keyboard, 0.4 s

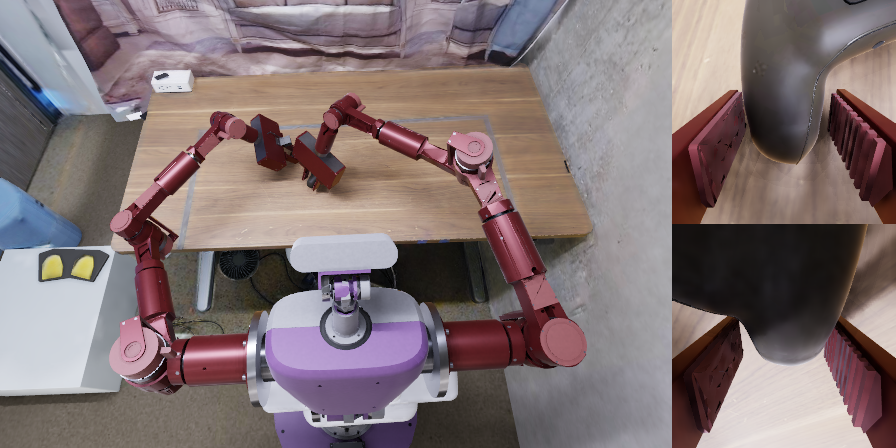R -94 1003 674, -26 97 1, 71 20 -68, 41. L -153 1005 785, 59 78 21, 22 10 -97, 41. Camera 1037, -1 89 46, 100 1 0

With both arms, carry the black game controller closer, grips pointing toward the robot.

R> d24 r30 s18 q7 l1 x41 L> d11 r29 s27 q7 l1 x41
